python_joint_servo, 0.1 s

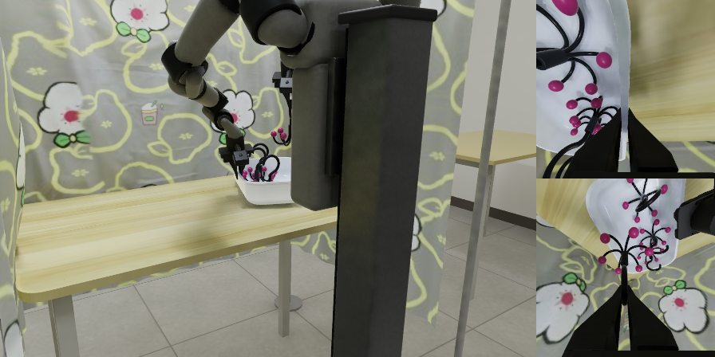R joints -113 48 -110 -107 -5 2 -56, 398 -172 292, 24 -20 -95, 64 77 0, 7. L joints -50 11 -63 -66 -76 -54 -41, 461 -19 68, 10 -14 -99, 31 95 -10, 8. Camera -679 560 392, 83 -50 -25, -52 -86 0
right.servo_j([-1.966, 0.836, -1.928, -1.876, -0.080, 0.027, -0.980])
right.gripper.move(0.007)
left.servo_j([-0.869, 0.199, -1.093, -1.154, -1.333, -0.938, -0.719])
left.gripper.move(0.008)

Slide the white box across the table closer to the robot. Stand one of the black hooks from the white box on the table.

right.servo_j([-1.937, 0.829, -1.914, -1.822, -0.089, -0.018, -0.972])
right.gripper.move(0.000)
left.servo_j([-0.870, 0.252, -1.114, -1.218, -1.281, -0.899, -0.756])
left.gripper.move(0.000)
